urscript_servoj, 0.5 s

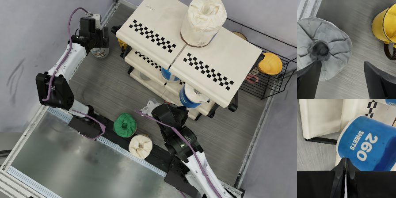R joints 60 78 86 -67 31 -45, 236 -106 286, 67 15 -73, 73 7 68, 0. L joints 16 93 69 -26 -5 -5, 394 436 138, 59 26 -76, 41 -91 0, 70. Camera 70 -35 988, 19 10 -98, 47 -88 0
servoj([1.0521, 1.3691, 1.5048, -1.1624, 0.5480, -0.7926]) # right
rq_move(255) # right
servoj([0.2878, 1.6238, 1.2092, -0.4510, -0.0878, -0.0905]) # left
rq_move(82) # left

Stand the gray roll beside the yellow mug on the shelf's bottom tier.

servoj([1.0516, 1.3809, 1.4853, -1.1938, 0.5486, -0.7963]) # right
servoj([0.2904, 1.6158, 1.2057, -0.4195, -0.0994, -0.0909]) # left
rq_move(81) # left
